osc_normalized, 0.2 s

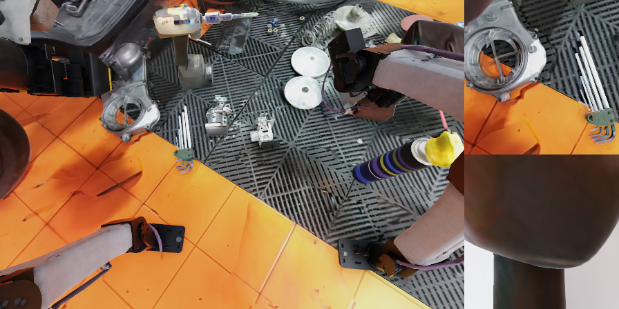R 461 -326 134, 37 -85 -37, 89 44 -10, 94. L 279 357 311, 49 2 -87, 1 -100 -1, 94. Camera 78 61 563, 31 6 -95, 7 -100 -3

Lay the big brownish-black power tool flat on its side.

[-0.001, 0.001, 0.003, 0.005, -0.009, 0.000, -0.92, 0.000, 0.000, 0.000, 0.000, 0.000, 0.000, -1.00]
